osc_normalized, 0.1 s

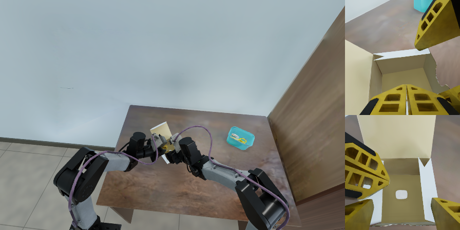R 374 8 84, 60 51 -62, 66 -75 2, 64. L 383 52 75, 48 -78 -41, -85 -52 0, 0. Camera -46 0 864, 64 3 -77, 8 -100 3

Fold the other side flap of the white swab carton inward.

[-0.001, -0.001, -0.009, 0.000, 0.000, 0.000, -0.33, 0.000, 0.000, 0.000, 0.001, 0.007, -0.007, 1.00]
